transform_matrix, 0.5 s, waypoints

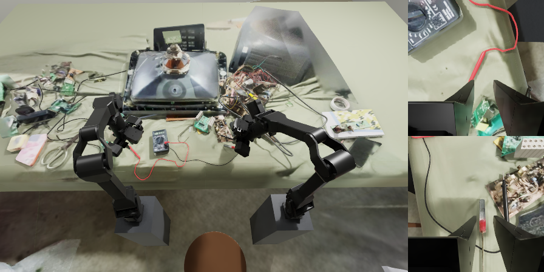R 290 -105 71, 16 51 -84, 95 -30 0, 19. L 263 351 90, -6 -5 -100, -92 38 4, 22. Camera -199 40 874, 54 -1 -84, -2 -100 0
right matrix: 0.255 0.953 0.164 0.290 0.802 -0.303 0.515 -0.105 0.540 0.000 -0.841 0.071; gripper: 0.019
left matrix: -0.380 -0.923 -0.061 0.263 -0.922 0.383 -0.051 0.351 0.070 0.037 -0.997 0.090; gripper: 0.022

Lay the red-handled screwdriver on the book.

right matrix: 0.255 0.953 0.161 0.289 0.803 -0.302 0.514 -0.105 0.539 -0.002 -0.843 0.013; gripper: 0.022
left matrix: -0.381 -0.922 -0.062 0.263 -0.922 0.384 -0.051 0.351 0.071 0.038 -0.997 0.090
